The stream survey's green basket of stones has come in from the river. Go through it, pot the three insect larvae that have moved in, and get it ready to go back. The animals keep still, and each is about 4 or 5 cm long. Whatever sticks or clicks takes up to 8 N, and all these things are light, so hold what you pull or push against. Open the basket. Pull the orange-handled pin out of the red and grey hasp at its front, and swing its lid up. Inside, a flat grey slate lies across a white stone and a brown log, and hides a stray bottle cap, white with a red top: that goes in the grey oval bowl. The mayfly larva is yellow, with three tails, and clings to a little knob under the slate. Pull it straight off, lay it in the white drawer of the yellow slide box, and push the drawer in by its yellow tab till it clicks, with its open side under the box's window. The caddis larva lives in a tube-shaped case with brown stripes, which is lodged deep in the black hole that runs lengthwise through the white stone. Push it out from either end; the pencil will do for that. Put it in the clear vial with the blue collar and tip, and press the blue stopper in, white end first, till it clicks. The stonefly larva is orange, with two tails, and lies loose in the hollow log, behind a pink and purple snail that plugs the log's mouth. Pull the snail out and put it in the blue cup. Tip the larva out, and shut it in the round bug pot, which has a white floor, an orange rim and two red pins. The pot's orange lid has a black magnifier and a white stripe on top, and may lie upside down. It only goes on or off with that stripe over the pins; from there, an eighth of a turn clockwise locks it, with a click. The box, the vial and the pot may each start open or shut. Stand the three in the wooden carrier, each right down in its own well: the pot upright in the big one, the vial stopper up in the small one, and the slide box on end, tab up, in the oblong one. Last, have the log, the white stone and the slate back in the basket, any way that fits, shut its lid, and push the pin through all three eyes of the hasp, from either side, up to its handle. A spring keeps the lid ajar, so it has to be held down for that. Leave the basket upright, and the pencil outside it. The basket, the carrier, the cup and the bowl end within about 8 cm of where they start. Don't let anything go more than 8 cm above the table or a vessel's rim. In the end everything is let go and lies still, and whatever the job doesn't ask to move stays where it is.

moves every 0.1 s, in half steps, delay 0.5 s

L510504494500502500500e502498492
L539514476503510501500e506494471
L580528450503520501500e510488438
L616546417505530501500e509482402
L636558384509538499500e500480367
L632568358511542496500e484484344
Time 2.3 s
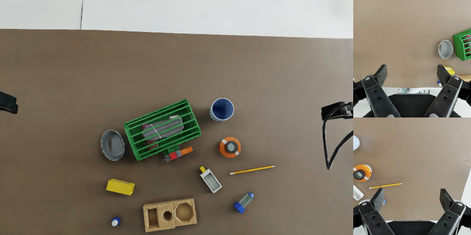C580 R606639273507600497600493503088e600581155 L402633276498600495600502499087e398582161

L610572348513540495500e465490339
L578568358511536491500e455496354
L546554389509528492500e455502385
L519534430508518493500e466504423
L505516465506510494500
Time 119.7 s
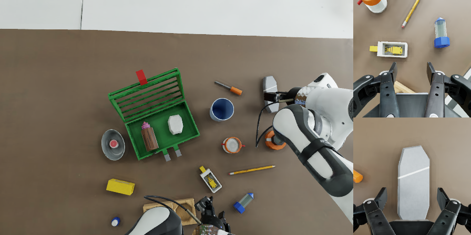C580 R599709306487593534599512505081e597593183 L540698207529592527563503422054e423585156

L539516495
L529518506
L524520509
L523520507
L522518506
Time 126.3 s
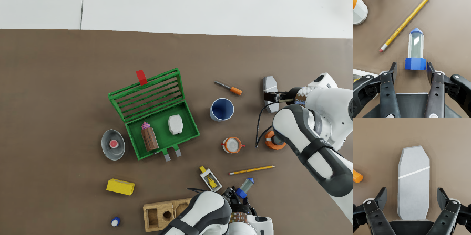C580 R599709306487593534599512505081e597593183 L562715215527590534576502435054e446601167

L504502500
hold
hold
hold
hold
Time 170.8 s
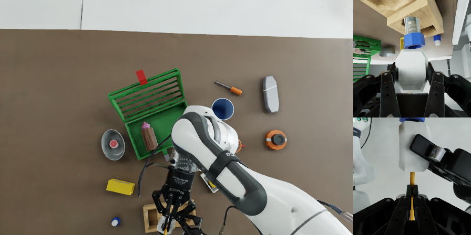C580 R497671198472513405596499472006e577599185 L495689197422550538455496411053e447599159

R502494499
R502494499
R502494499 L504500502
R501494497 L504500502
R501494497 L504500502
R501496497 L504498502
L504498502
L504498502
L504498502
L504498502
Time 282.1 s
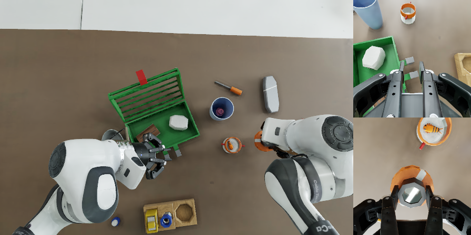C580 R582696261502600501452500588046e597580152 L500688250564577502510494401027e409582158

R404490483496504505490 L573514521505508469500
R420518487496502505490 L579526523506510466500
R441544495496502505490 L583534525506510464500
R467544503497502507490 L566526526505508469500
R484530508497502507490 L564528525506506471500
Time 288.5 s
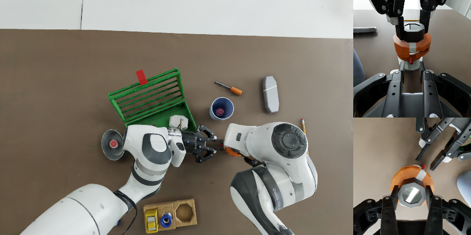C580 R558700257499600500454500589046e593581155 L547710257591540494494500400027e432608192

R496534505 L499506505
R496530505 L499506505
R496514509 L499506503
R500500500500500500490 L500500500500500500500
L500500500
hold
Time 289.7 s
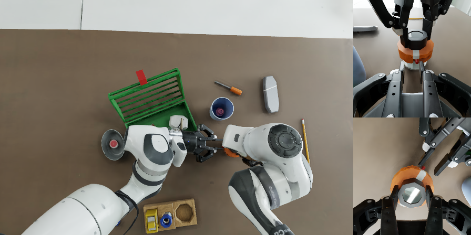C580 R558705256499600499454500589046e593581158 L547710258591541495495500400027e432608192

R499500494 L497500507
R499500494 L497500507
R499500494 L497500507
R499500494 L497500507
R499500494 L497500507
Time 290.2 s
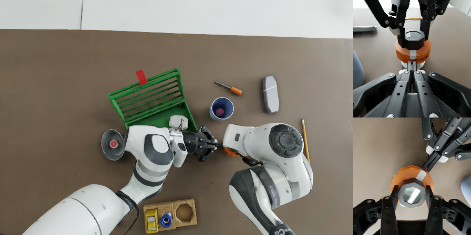C580 R558704257499600500455500589046e593581158 L547710258591541495494500400004e432608192

R500500496 L497500507
R500500496 L497500507
R500500496 L497500507
R500500496 L496500505
R500500496 L496500505
R500500496497514499490 L496500505
R498500497497530499490 L496500505
R497500495497544499490 L496500505
R498500497497552499490 L498500504
R498500497500554500490 L498500504
R498500497500554500490 L498500504
R498500497500556500490 L498500504
R498500497500556500490
R500500496499556498490
R500500496499556498490
R500500496499556498490
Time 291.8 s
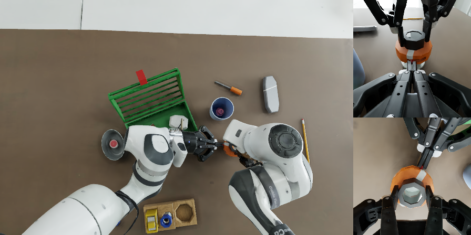C580 R558705257498600500477500597046e593581158 L547710258591541495494500400004e432608192

R500500496499556498490
R500500496499556498490
R500500496499554498490
R500500496499540498490
R499500494499526498490
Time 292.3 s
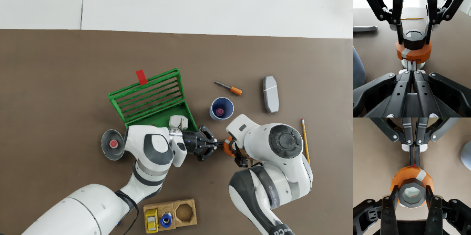C580 R558704257498600500509500600046e593581158 L547710258591541495494500400004e432608192

R499500494499514498490
R500500493499510498490
R500500493499508498490
R500500493499508498490
R500500493499508498490
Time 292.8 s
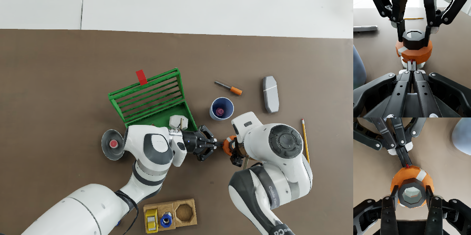C580 R558704257498600500537500593046e593581158 L547710258591541495495500400004e432608192

R500500493499506498490
R500500493499506498490
R500500493499506498490
R500500493499506498490
R500500493499506498490
R500500493499506498490
R500500493
R500500493
R500500493
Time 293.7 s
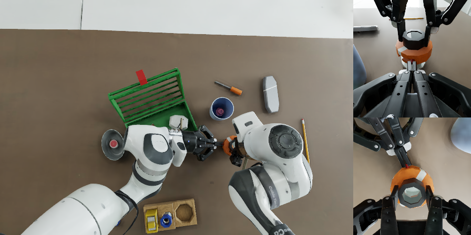C580 R558704257498600500539501592046e593581158 L547710258591541495495501400004e432608192

R500500493
R500500493 L502500499500500500520
R500500493 L502500499500500500520
R500500493 L502500499500500500520
L502500492500500500510
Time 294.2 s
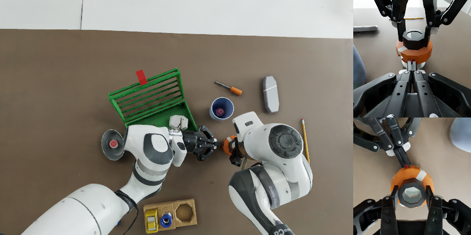C580 R558704257498600500541501591046e593581158 L547710258591541495494501400004e432608192

R503500501 L506502483
R505500501 L508502481
R505500501 L508502481
R505500501 L508502481
R507500503 L508502481
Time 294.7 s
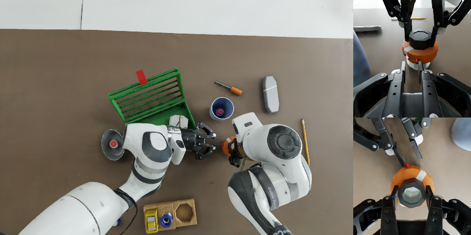C580 R557704257498600500543501590046e593581157 L546710261591541496496501400024e432608192

R505500501 L508502481
R505500504 L508502481
R505500504 L482490485
R505500504 L454478490
R502474499 L426464493500500507500
R499448494 L403450493499498514500
R496440493502500499490 L407446488499498514500
R479436480505506501490 L405442482496496521500
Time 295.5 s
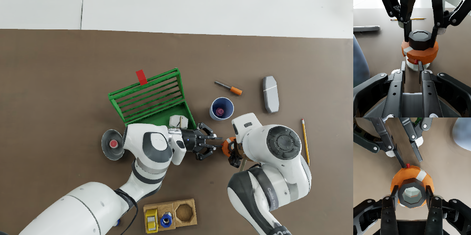C580 R557704256498600500543501590046e593581157 L547710260591541496495501400024e432608192

R463438466508510502490 L406444479495494526500
R449442449507512503490 L403446479495492531500
R455452459508510505490 L420456480497494525500
R453452456508510505490 L420458480497492525500
R453454453508512505490 L416460480496492528500
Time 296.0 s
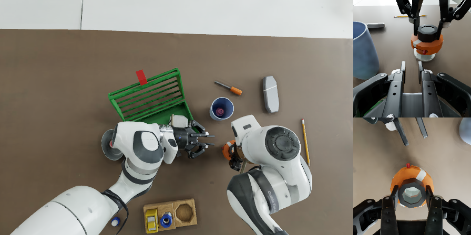C580 R557702253500600497542503591046e593581155 L538707262589545497496501400024e428603189

R447452446508514505490 L408460483496490533500
R455456459508510505490 L424464482497492525500
R452454459508510505490 L423460481499490526500
R449452454508512505490 L418460479499490529500
R442450446507512508490 L409458480498488532500
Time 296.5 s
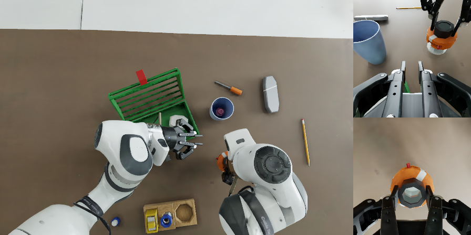C580 R550698242501600497548502588046e593579145 L525699262582558499499500400024e422594181

R451454461507510508490 L425462480498490524500
R449452458509510507490 L423460481500490523500
R447452455508512505490 L418462479499490526500
R439452445508512505490 L411460479500488531500
R448454459507510508490 L425464480498488524500
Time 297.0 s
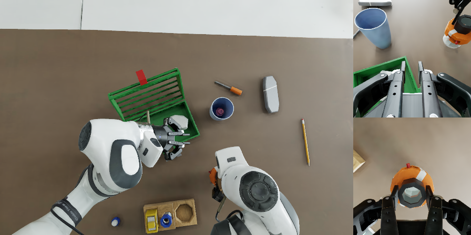C580 R542695230502600497554501584046e593579136 L514693262571571502504499400024e418589173

R447452457507510508490 L448474475497492514500
R445452454507510508490 L466488474497496507500
R437450445507512508490 L475498473496498505500
R445454458507508508490 L478502476496498505500
R443460455507510508490 L479500477496498505500
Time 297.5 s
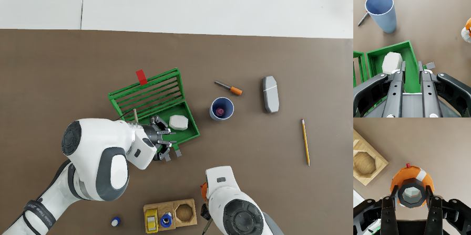C580 R534692218503600497560501580046e593579128 L502687263558581506509501400024e413585166

R441466452507510508490 L480498479
R437470449507512508490 L480496479
R443492464507508508490 L480496479
R455506483507504508490 L482496481
R463516501505502509490 L482496481
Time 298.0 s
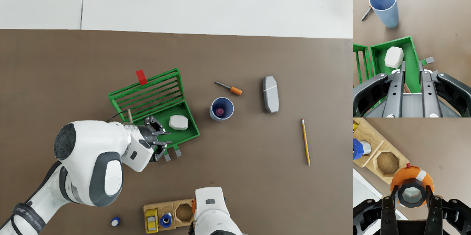C580 R526689207503600497565500576046e594580121 L499684263555583507511502401024e411584163

R466514513506502510490 L482496481
R457510518504500511490 L482496481
R451506520504500511490 L482496481
R447502520503500512490 L483496480
R448500522504500511490 L487494482
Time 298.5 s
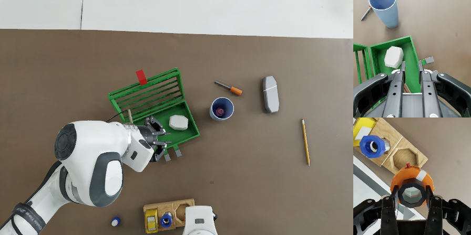C580 R521692197505600498569498573046e595581117 L499685263555583507511501401024e411584163

R449498524504500511490 L490494487
R450496525504500511490 L495498491
R452496524504500511490 L497500495
R455492527504498511490
R459492525503498510490
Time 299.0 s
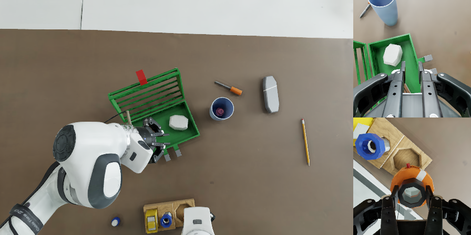C580 R520697195505600498569498572046e593581119 L497685261554584507512501401024e411583162

R459492525503498510490
R459492525503498510490
R459492525503498510490
R459492525503498510490
R459492525503498510490
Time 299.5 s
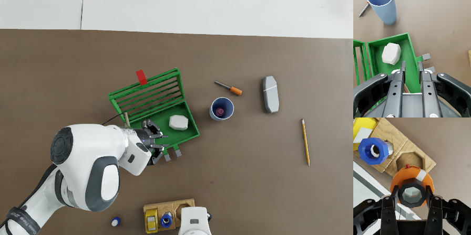C580 R518698195504600498569498572046e592580121 L497684260554584507512500401024e410583161

R467492522502500508490
R475490517
R486490511
R492490507
R496488505
R498488504
R498488504
R498488504
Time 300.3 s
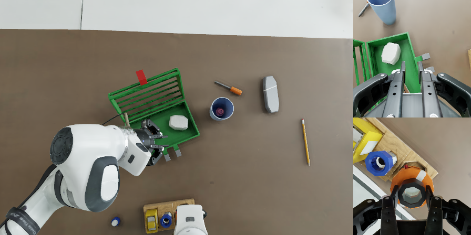C580 R513699198501600500569499573046e591580123 L497684260554584506512500401024e410583161

R498488504
R498488504
R499490503
R501492502
R503494501
R503496498
R503496498
R503496498
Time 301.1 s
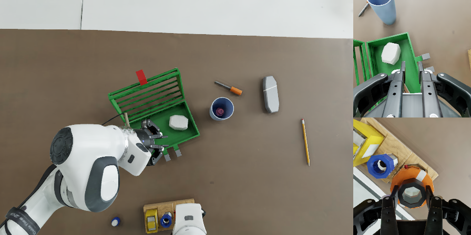C580 R512698198500600500569500573046e591580124 L497684260554584506512500401024e410583161

R503496498
R503496498
R503496498
R503496498
R504496500
R504496500
R504496500
R505498497
R505498497
R505500497
R505500497
R505500497
R509504495499502498490
R510508494499506498490
R510508494499506498490
R511508496501506497490
R510508497
R510506497
R510506497
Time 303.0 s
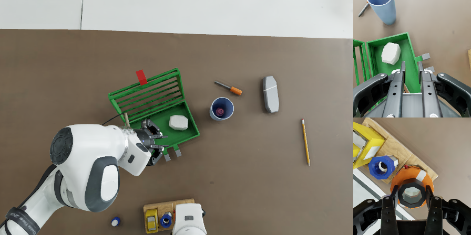C580 R512697198500600500569500572046e591580124 L497684260554584506512500401024e410583161

R510504497
R510504497
R510504497
R510504497
R510504497
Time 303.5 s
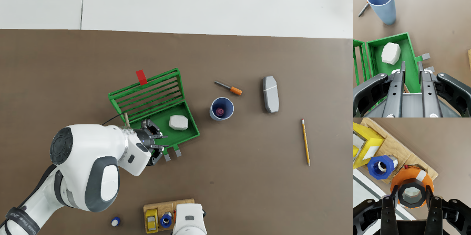C580 R512698198500600500571500571046e591580124 L497684260554584506512500401024e410583161

R508504498
R506502499
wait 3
R500508500
R500514500
R500514500
R498518504
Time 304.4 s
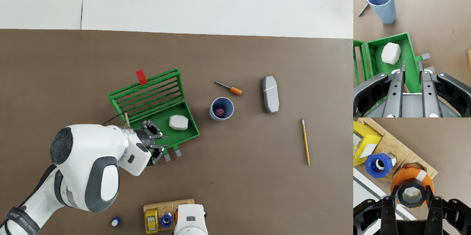C580 R513698198501600500572500570046e591580123 L497684260554584506512500401024e410583161

R498524504
R497528502
R497530502
R498530501
R498530501
R498530501
R498530501
R498530501
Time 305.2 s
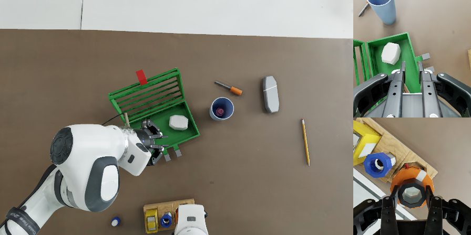C580 R514699198501600500572499570046e591580123 L497684260554584506512500401024e410583161

R500528500
R502528499
R503528498
R503528498
R503528498
R503528498
R503528498
R503528498
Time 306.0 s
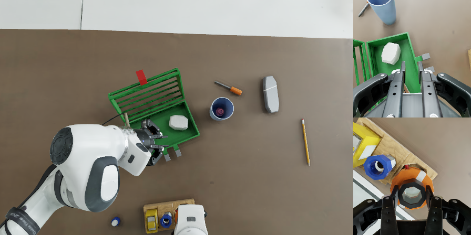C580 R513699198500600501572499570046e591580123 L497684260554584506512500401024e410583161

R503516498
R503506498
R503494498
R503484498
R503484498
R503484498
R502486499
R502486499
R499488498
R496488500
R496488500
R496488500
R497488502
R497488502
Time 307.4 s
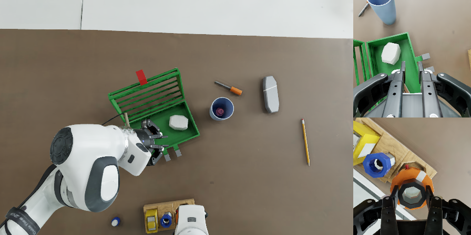C580 R514699198501600501572499569046e591580122 L497684260554584506512500401024e410583161

R495488503
R495488503
R495488503
R492492502500498504490
R490494503505496509490
R490496503505496509490
R489496502505496509490
R493498500502496508490
R495498499501496506490
R495498499501496506490
R493498497501496506490
R493498497501496506490
R493498497501496506490
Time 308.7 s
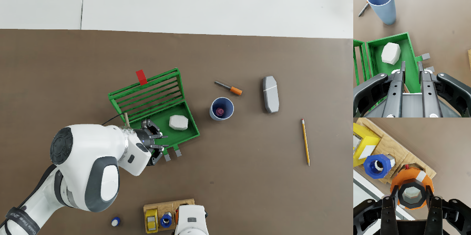C580 R514698198500600502572499569046e591580122 L497684260554584506512500401024e410583161

R493498497501496506490
R493498497501496506490
R495498499501496506490
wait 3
R500508500
R500514500
R500514500
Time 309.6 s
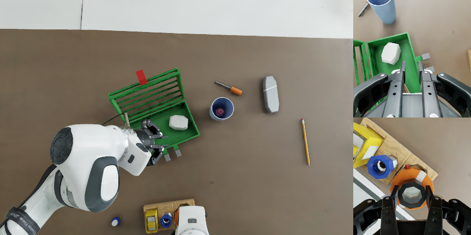C580 R513698198498600502571500570046e592580121 L497684260554584506512500401024e410583161

R499518498
R497520499
R496524498
R495524496
R497522495
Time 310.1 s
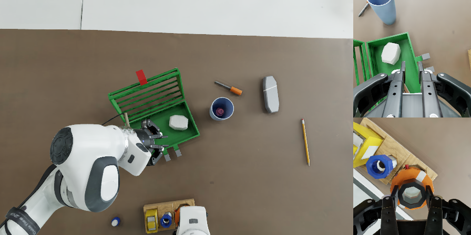C580 R513699198497600503571500570046e592580121 L497684260554584506512500401024e410583161

R497522495
R497520495
R497520495
R497520495
R497520495
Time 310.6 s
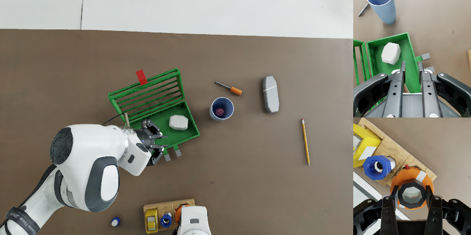C580 R513699199496600505571500570046e592580121 L497684260554584506512500401024e410583161

R497520495
R497520495
R499518494
R501512497
hold
R499494505
R499494505
R499494505
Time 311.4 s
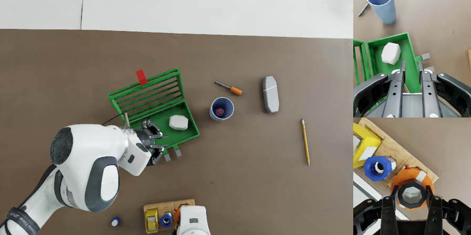C580 R513701198496600504571500571046e592580122 L497684260554584506512500401024e410583161

R499494505
R499494505
R499494505
R499494505
R499494505
R499494505
R500494504
R500494504
R500494504
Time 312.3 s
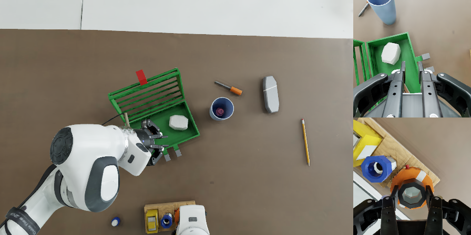C580 R513703197496600502571501571046e591580124 L497684260554584506512500401024e410583161

R500494504502500499517 L476500519500494500500
R500494504502500499517 L450500537500488500500
R500494504502500499517 L443500541500488500500
R501472502502500499512 L433500547500484500500
R503450501 L428500548500484500500
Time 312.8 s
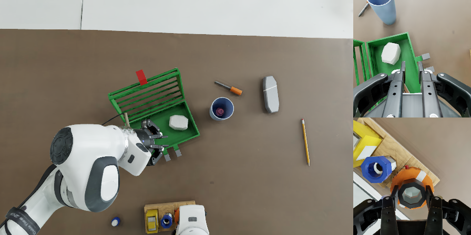C580 R513703197497600502571501571046e591580124 L497684260554584506512500401024e410583161

R506444499 L436500541500486500500
R501422497501494502500 L436500541500486500500
R497410495503488505500 L436500541499486498500
R492404491502482508500 L437500540499486498500
R471408482502476511494 L456500528499490498500
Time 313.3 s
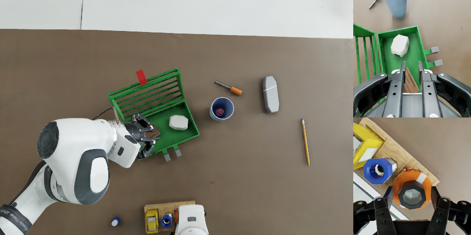C580 R512701198496600503570501571063e591580123 L488684266553584510518500402024e409583161

R453416477501470513494 L477500516
R437422472499468517494 L494498506
R451446473497476514500
R441468472497476514500
R430486472497474514500
